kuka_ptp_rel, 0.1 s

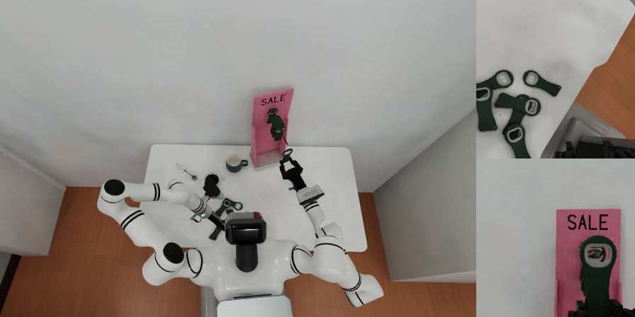R joints -21 98 -114 -117 13 -6 12, 405 -188 361, 94 34 -2, 35 -94 4, 35. L joints -65 -55 -19 -116 -110 38 -183, 185 92 219, -16 -42 -89, -77 -51 38, 40. Camera -107 21 1411, 46 0 -89, -3 -100 -1

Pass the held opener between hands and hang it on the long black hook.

R: PTP_REL {A1 -0.25, A2 2.16, A3 0.39, A4 0.30, A5 -0.89, A6 0.36, A7 -0.90}
R: GRIP(0.0)
L: PTP_REL {A1 -1.33, A2 -6.38, A3 2.96, A4 -1.83, A5 13.93, A6 4.92, A7 -17.72}
L: GRIP(39.4)
